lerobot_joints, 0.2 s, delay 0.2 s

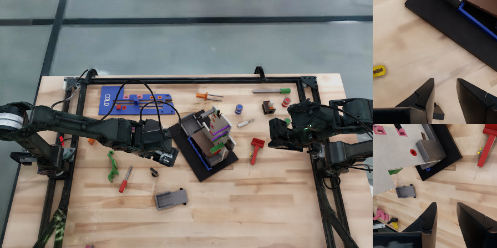R joints -3 49 52 -58 -1 89, 9 -236 219, 2 58 -82, -3 -82 -58, 19. L joints 0 93 60 -38 -12 -63, 36 112 102, 21 -32 -92, -43 -88 20, 21. Camera -310 11 1041, 43 1 -90, 0 -100 -1
{"right_j1.pos": -3.0, "right_j2.pos": 49.0, "right_j3.pos": 52.1, "right_j4.pos": -58.4, "right_j5.pos": -1.0, "right_j6.pos": 88.9, "right_grip.pos": 24, "left_j1.pos": -0.1, "left_j2.pos": 93.2, "left_j3.pos": 59.8, "left_j4.pos": -38.4, "left_j5.pos": -12.1, "left_j6.pos": -63.4, "left_grip.pos": 26}

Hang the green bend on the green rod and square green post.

{"right_j1.pos": -3.0, "right_j2.pos": 49.0, "right_j3.pos": 52.1, "right_j4.pos": -58.4, "right_j5.pos": -1.0, "right_j6.pos": 88.9, "right_grip.pos": 24, "left_j1.pos": 3.9, "left_j2.pos": 81.5, "left_j3.pos": 51.8, "left_j4.pos": -53.2, "left_j5.pos": -4.7, "left_j6.pos": -84.3, "left_grip.pos": 26}
